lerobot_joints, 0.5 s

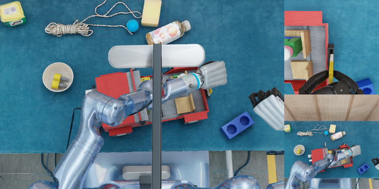R joints 15 -60 -5 -69 -118 101 -30, 319 -367 252, 46 16 -87, 36 86 35, 18, tips -29 100 107, -50 115 132, -53 87 95, -55 85 65, -70 83 53. L joints -114 -106 5 -52 50 28 23, 416 -219 138, 0 0 -100, 19 -98 0, 5, tips 17 103 106, 42 105 132, 38 76 82, 48 75 63, 62 70 51. Camera 49 14 1346, 25 0 -97, 0 -100 0
{"right_j1.pos": 15.1, "right_j2.pos": -60.0, "right_j3.pos": -5.4, "right_j4.pos": -68.9, "right_j5.pos": -117.6, "right_j6.pos": 101.4, "right_j7.pos": -29.6, "right_grip.pos": 19, "right_thumb_x.pos": -28.7, "right_thumb_y.pos": 100.0, "right_thumb_z.pos": 107.2, "right_index_x.pos": -50.4, "right_index_y.pos": 114.7, "right_index_z.pos": 131.8, "right_middle_x.pos": -52.5, "right_middle_y.pos": 87.0, "right_middle_z.pos": 95.1, "right_ring_x.pos": -55.1, "right_ring_y.pos": 84.8, "right_ring_z.pos": 64.9, "right_little_x.pos": -70.4, "right_little_y.pos": 82.7, "right_little_z.pos": 53.0, "left_j1.pos": -114.4, "left_j2.pos": -105.9, "left_j3.pos": 5.1, "left_j4.pos": -52.4, "left_j5.pos": 50.3, "left_j6.pos": 27.7, "left_j7.pos": 23.2, "left_grip.pos": 5, "left_thumb_x.pos": 17.1, "left_thumb_y.pos": 102.7, "left_thumb_z.pos": 106.4, "left_index_x.pos": 42.2, "left_index_y.pos": 105.0, "left_index_z.pos": 132.4, "left_middle_x.pos": 38.2, "left_middle_y.pos": 76.0, "left_middle_z.pos": 82.4, "left_ring_x.pos": 48.3, "left_ring_y.pos": 74.6, "left_ring_z.pos": 63.3, "left_little_x.pos": 62.4, "left_little_y.pos": 70.1, "left_little_z.pos": 51.2}

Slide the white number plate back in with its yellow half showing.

{"right_j1.pos": 15.1, "right_j2.pos": -60.0, "right_j3.pos": -5.4, "right_j4.pos": -68.9, "right_j5.pos": -117.6, "right_j6.pos": 101.4, "right_j7.pos": -29.6, "right_grip.pos": 25, "right_thumb_x.pos": -28.3, "right_thumb_y.pos": 100.2, "right_thumb_z.pos": 106.5, "right_index_x.pos": -50.4, "right_index_y.pos": 114.5, "right_index_z.pos": 131.7, "right_middle_x.pos": -52.5, "right_middle_y.pos": 87.0, "right_middle_z.pos": 95.1, "right_ring_x.pos": -55.1, "right_ring_y.pos": 84.8, "right_ring_z.pos": 64.9, "right_little_x.pos": -70.4, "right_little_y.pos": 82.7, "right_little_z.pos": 53.0, "left_j1.pos": -113.2, "left_j2.pos": -108.2, "left_j3.pos": 5.1, "left_j4.pos": -48.9, "left_j5.pos": 53.9, "left_j6.pos": 26.4, "left_j7.pos": 20.5, "left_grip.pos": 0, "left_thumb_x.pos": 17.1, "left_thumb_y.pos": 102.7, "left_thumb_z.pos": 106.5, "left_index_x.pos": 42.2, "left_index_y.pos": 104.9, "left_index_z.pos": 132.3, "left_middle_x.pos": 38.2, "left_middle_y.pos": 76.0, "left_middle_z.pos": 82.4, "left_ring_x.pos": 48.2, "left_ring_y.pos": 74.7, "left_ring_z.pos": 63.2, "left_little_x.pos": 62.3, "left_little_y.pos": 70.2, "left_little_z.pos": 51.0}
